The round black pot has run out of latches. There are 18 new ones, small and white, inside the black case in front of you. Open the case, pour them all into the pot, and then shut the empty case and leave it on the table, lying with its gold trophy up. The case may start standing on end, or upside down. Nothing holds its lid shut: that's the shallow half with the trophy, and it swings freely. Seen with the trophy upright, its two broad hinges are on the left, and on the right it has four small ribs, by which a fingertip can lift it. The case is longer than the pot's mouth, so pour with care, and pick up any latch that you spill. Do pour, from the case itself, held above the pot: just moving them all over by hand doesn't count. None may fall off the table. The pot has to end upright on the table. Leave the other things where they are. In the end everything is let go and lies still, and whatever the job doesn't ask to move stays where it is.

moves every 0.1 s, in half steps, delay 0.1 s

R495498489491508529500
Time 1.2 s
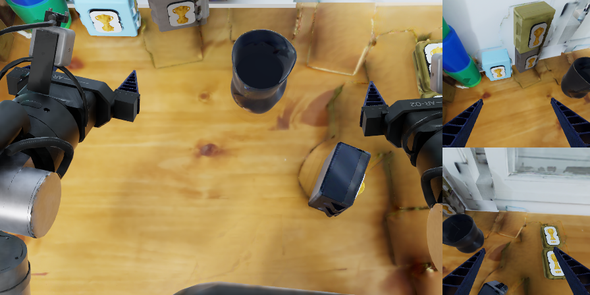C575 R566672321496556582600496508103e568671216 L460677328520559578597498477103e439672224

R487496479481518557500
R491496477474526564500e512490545
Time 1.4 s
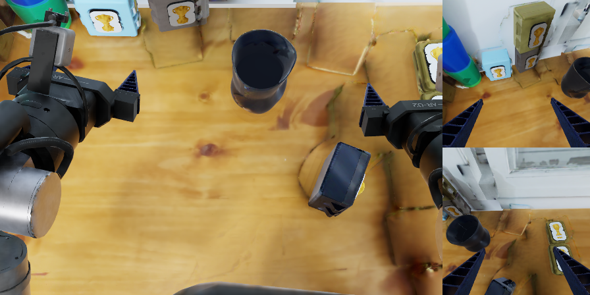C575 R565673319490560580599511504103e568671218 L460677328520559578597498477103e439672224

R491500477471528560500e523488541
R495506476464532553500
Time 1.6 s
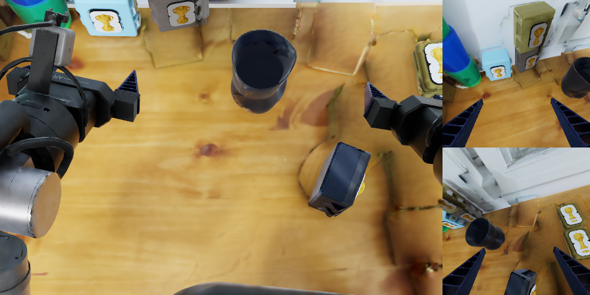C575 R563673317483564575594534492103e568670223 L460677328520559578597498477103e439672224

R489508475460536551500
R485510476459538545500e591470517
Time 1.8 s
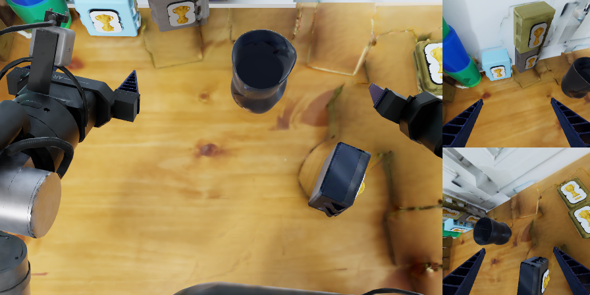C575 R563674314479571568583550474103e571668227 L460677328520559578597498477103e439672224

R493518473456540536500
R488524471456542532500
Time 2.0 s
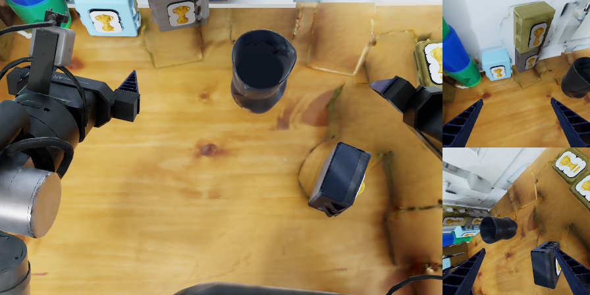C575 R561675311476577560568557454103e579665228 L460677328520559578597498477103e439672224

R486524471455546530500e572460513
R488530471455550524500e566458516
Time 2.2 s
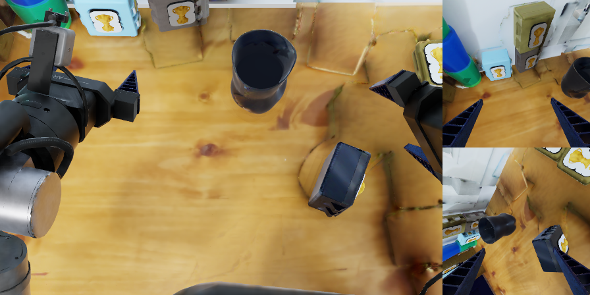C575 R560677308475583550551555434103e587662230 L460677328520559578597498477103e439672224

R488532471454550518500
R484536470455552514500
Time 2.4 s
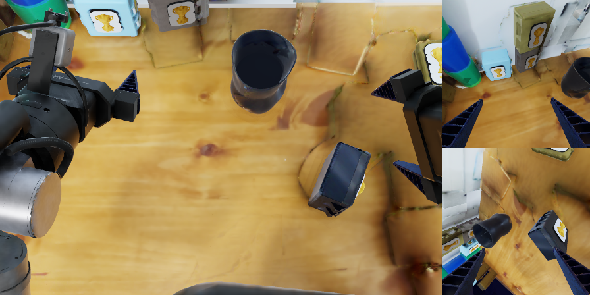C575 R559680305477589540532546417103e593658231 L460677328520559578597498477103e439672224

R486536471457556511500e531468522
R486542469459558507500e526470519
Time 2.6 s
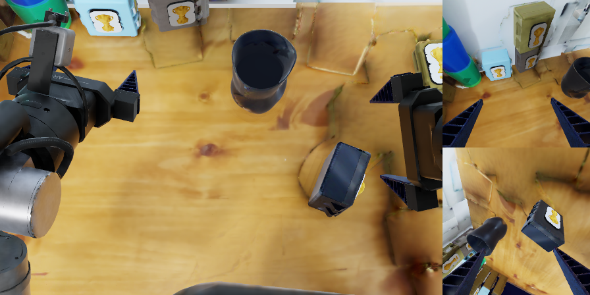C575 R557684302479593530511533406103e596655233 L460677328520559578597498477103e439672224

R486544471460558503500
R482548470462558501500
